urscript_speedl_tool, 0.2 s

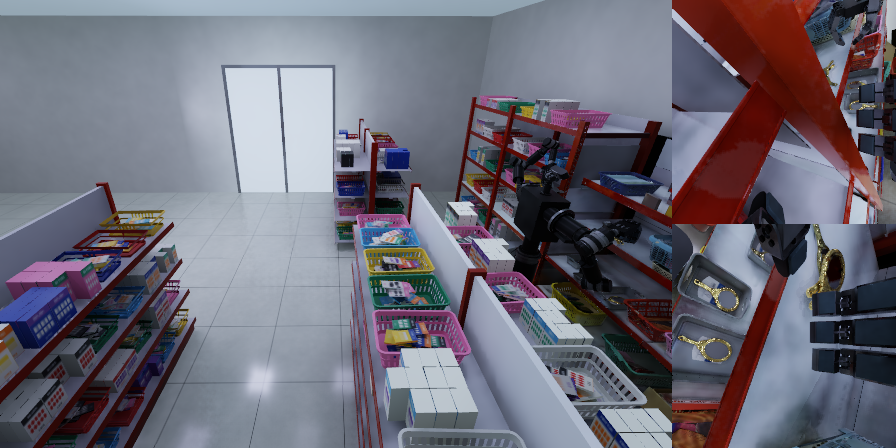R 1856 1028 1918, 22 97 11, -94 18 30, 37, tips -111 -65 131, -105 -108 132, -81 -126 132, -58 -145 124. L 1762 839 2493, 94 34 -8, -19 30 -94, 114, tips -112 41 144, -161 175 130, -136 196 130, -109 215 122. Camera 1437, 0 43 90, 100 0 0

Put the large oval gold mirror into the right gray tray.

speedl(in_tool([-0.119, -0.205, 0.086, -0.45, 0.47, 0.29]), a=5) # right
rq_move(173) # right
set_thumb([0.000, 0.000, 0.000]) # right
set_index([0.000, 0.000, 0.000]) # right
set_middle([0.000, 0.000, 0.000]) # right
set_ring([0.000, 0.000, 0.000]) # right
speedl(in_tool([0.000, 0.000, 0.000, 0.00, 0.00, 0.00]), a=5) # left
rq_move(0) # left
set_thumb([0.000, 0.000, 0.000]) # left
set_index([0.000, 0.000, 0.000]) # left
set_middle([0.000, 0.000, 0.000]) # left
set_ring([0.000, 0.000, 0.000]) # left
